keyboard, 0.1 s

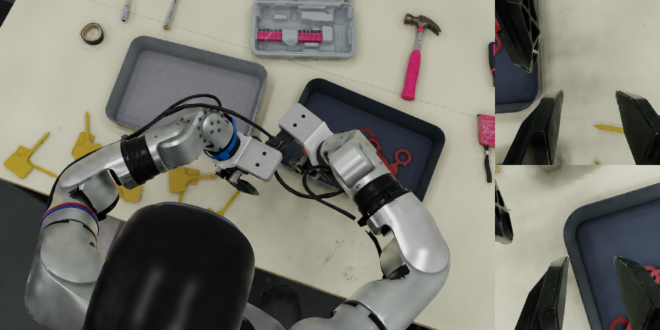R 92 855 291, -33 90 29, 67 1 74, 35. L 24 842 247, 53 81 -25, -50 6 -86, 42. Camera 925, 0 95 31, 100 0 0

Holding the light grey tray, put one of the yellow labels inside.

R> a5 q1 L> a4 s2
